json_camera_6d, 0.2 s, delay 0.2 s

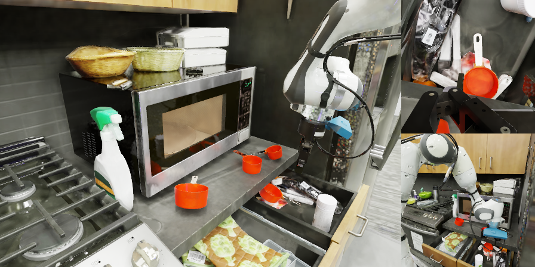R 322 108 846, -13 92 36, -43 28 -86, 73. Camera 451, 1 -92 -38
{"arm": {"position": [0.322, 0.108, 0.846], "rotation": [0.892, 0.268, -0.363, -0.432, 0.275, -0.859], "gripper": 0.073}}

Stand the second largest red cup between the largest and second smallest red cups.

{"arm": {"position": [0.319, 0.116, 0.868], "rotation": [0.915, 0.243, -0.322, -0.380, 0.247, -0.892], "gripper": 0.072}}
